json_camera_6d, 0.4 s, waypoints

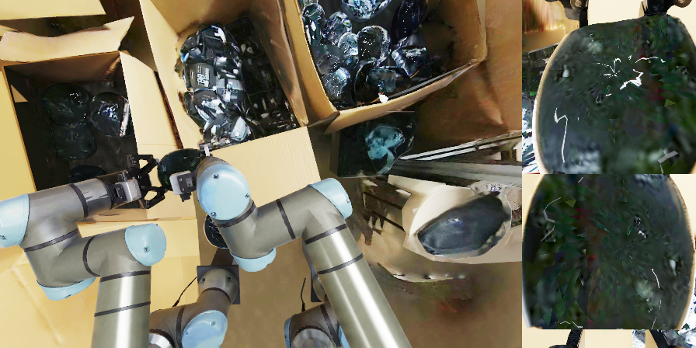R -149 -24 591, -32 -18 93, -18 -95 -24, 45. L -265 -2 594, 47 -26 84, 18 96 20, 61. Camera 1089, 1 13 -99
{"right": {"position": [-0.149, -0.024, 0.591], "rotation": [-0.931, 0.246, -0.269, -0.181, -0.953, -0.245], "gripper": 0.045}, "left": {"position": [-0.265, -0.002, 0.594], "rotation": [0.864, -0.061, -0.500, 0.183, 0.963, 0.199], "gripper": 0.061}}

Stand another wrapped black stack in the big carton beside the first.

{"right": {"position": [-0.181, -0.026, 0.589], "rotation": [-0.924, 0.265, -0.275, -0.198, -0.949, -0.246], "gripper": 0.045}, "left": {"position": [-0.290, -0.004, 0.593], "rotation": [0.857, -0.076, -0.510, 0.203, 0.959, 0.197], "gripper": 0.060}}
